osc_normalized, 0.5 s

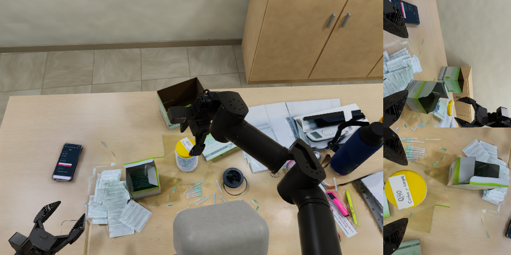R 513 80 157, -12 36 -92, 94 34 1, 92. L 275 436 171, 89 -39 -25, -40 -92 1, 92. Camera 2 36 1196, 49 2 -87, 2 -100 -1

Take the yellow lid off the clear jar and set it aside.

[-0.018, -0.005, -0.078, 0.000, 0.000, 0.000, -1.00, 0.000, 0.000, 0.000, 0.000, 0.000, 0.000, -1.00]
